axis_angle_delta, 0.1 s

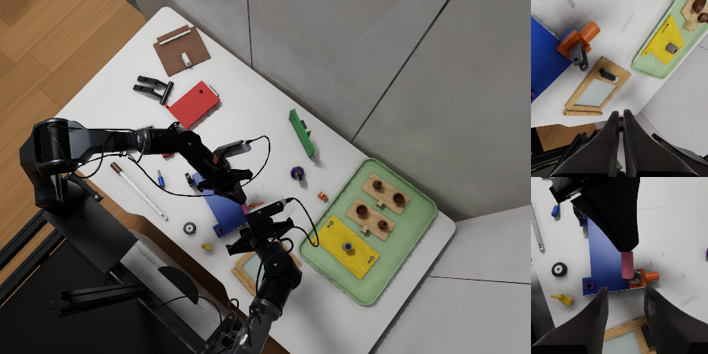R 261 -144 195, 20 57 -79, 89 -44 -10, 33. L 293 -78 167, -2 -72 -69, 58 -57 58, 5. Camera 204 -239 1191, 16 14 -98, 64 -77 0

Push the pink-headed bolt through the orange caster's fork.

right position: 0.0 0.0 0.0; gripper: 3.3
left position: -0.6 -0.5 0.5; rotation: -0.98 0.16 0.12 0.9; gripper: 0.0
